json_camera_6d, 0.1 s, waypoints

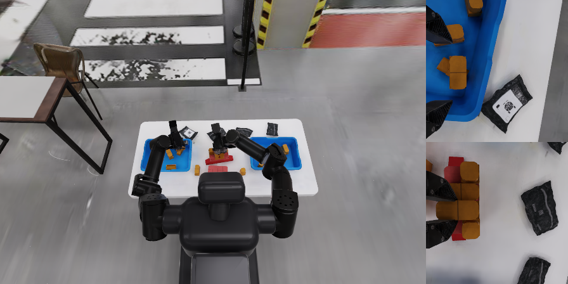R 51 61 1488, 9 26 96, 98 -21 -3, 25. L -224 22 1534, -7 11 99, 98 -19 9, 77. Camera 1437, -2 -52 -86
{"right": {"position": [0.051, 0.061, 1.488], "rotation": [-0.194, -0.944, 0.268, 0.977, -0.210, -0.033], "gripper": 0.025}, "left": {"position": [-0.224, 0.022, 1.534], "rotation": [-0.202, -0.975, 0.094, 0.977, -0.193, 0.093], "gripper": 0.077}}

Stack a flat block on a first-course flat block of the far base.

{"right": {"position": [0.050, 0.061, 1.490], "rotation": [-0.189, -0.943, 0.273, 0.978, -0.207, -0.037], "gripper": 0.000}, "left": {"position": [-0.224, 0.021, 1.534], "rotation": [-0.193, -0.977, 0.088, 0.978, -0.185, 0.094], "gripper": 0.077}}
